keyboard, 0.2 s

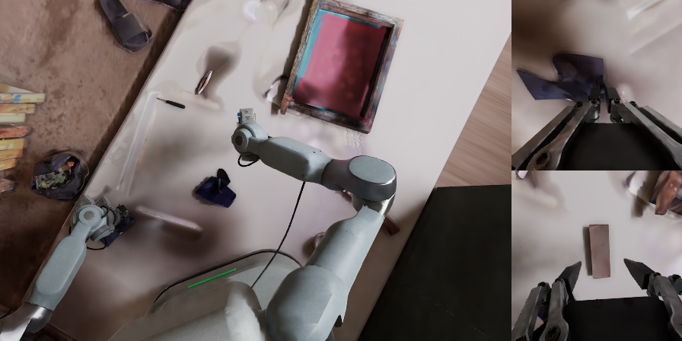R -16 1234 202, -1 99 17, 100 0 9, 79. L -482 1304 -78, 0 100 0, 71 0 70, 9. Camera 1321, 0 100 7, 100 0 0

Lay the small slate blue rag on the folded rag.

L> d1 r2 w1 x9
